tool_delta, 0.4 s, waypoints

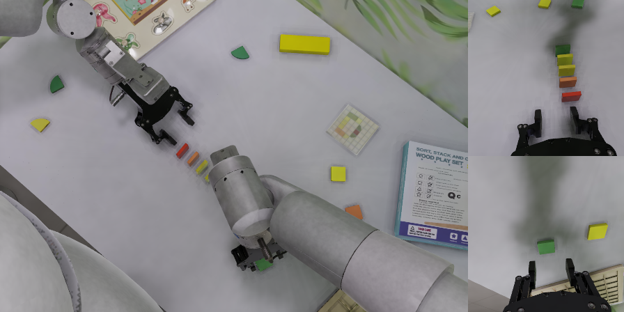R 49 953 50, 15 96 -23, 91 -4 41, 41. L -99 982 274, 60 63 -50, -65 0 -76, 39. Camera 1004, 0 98 22, 100 0 0

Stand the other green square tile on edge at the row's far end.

R504500504501488489499 L500500500500500500501
